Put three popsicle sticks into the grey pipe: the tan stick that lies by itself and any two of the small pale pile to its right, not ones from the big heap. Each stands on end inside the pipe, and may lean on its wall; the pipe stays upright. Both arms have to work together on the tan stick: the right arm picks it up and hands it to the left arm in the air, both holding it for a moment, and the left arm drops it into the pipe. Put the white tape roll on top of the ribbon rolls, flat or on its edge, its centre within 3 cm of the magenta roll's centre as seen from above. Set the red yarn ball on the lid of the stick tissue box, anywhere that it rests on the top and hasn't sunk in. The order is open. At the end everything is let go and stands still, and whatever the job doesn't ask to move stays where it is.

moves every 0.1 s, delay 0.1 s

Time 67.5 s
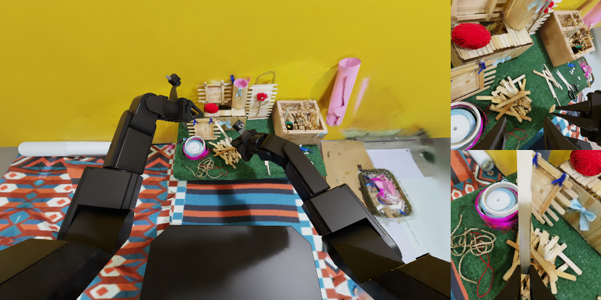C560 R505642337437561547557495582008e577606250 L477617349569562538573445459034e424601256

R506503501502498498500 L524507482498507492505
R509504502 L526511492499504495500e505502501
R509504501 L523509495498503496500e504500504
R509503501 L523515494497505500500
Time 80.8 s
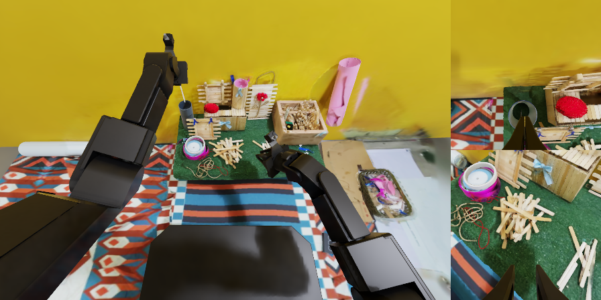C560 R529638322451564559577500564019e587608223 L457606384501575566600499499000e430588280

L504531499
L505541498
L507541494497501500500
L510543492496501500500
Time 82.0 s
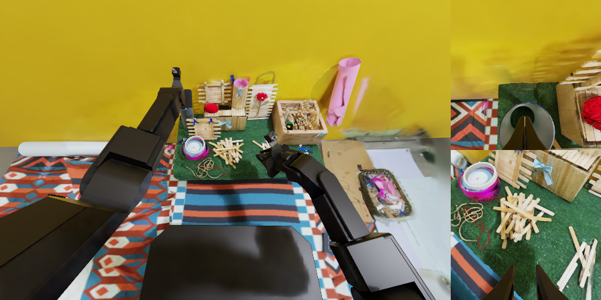C560 R529638322451564559577500564019e587608223 L455635385500574567600500500002e433590279

L510506496499502500510
L509506496
L509505496
L509505496
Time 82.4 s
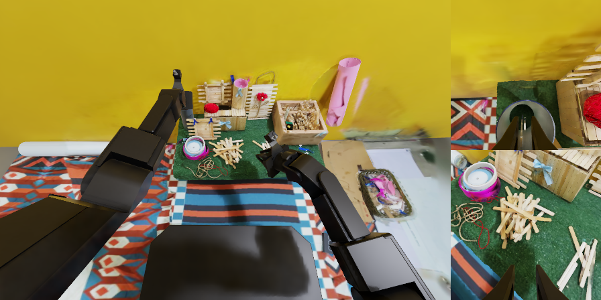C560 R529638322451564559577500564019e587608223 L456636385500574567600500500012e434590279

L509505496
L509505497
L509499496
L508492495
L507479494501501500512
L505467494502501501512
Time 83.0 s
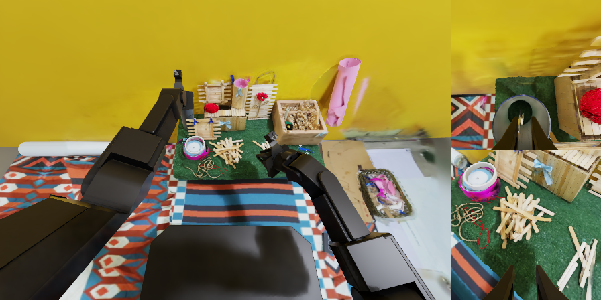C560 R529638322451564559577500564019e587608223 L457636384500576565600500500012e434591279

L504463489502502501524
L500463485503501501519
L500473485503501501520
L503481487502502501511
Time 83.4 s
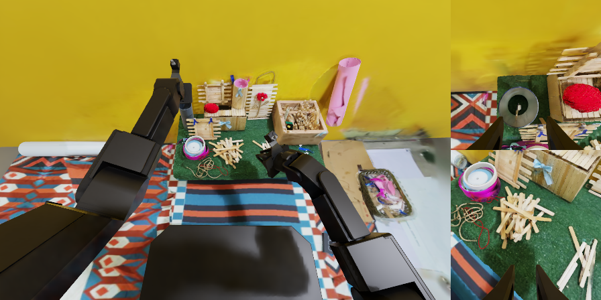C560 R529638322451564559577500564019e587608223 L458623379501576565600499500041e431592276

L501490492501501501506
L500495497e501504495
L500501497
L500502497
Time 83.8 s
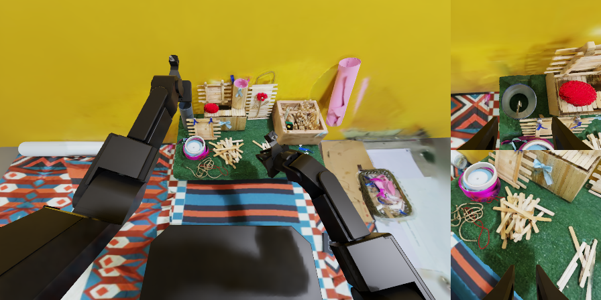C560 R529638322451564559577500564019e587608223 L458619377501575566600500498048e430593274

L500501498
hold
hold
hold
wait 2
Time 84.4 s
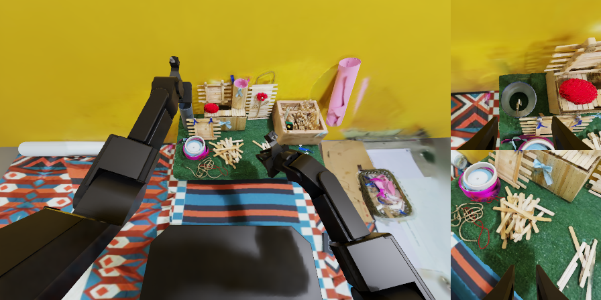C560 R529638322451564559577500564019e587608223 L458620377501576565600500498048e430594273

L498498500
L498498500
hold
hold
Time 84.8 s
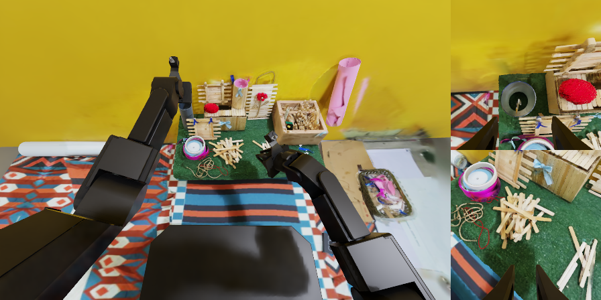C560 R529638322451564559577500564019e587608223 L458620377501576566600500498048e430594273

hold
hold
hold
hold
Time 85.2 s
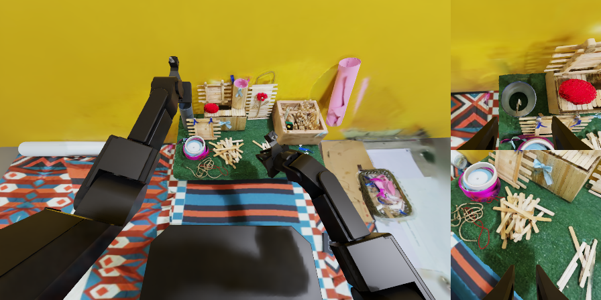C560 R529638322451564559577500564019e587608223 L458619377501575566600500498048e430594273

done
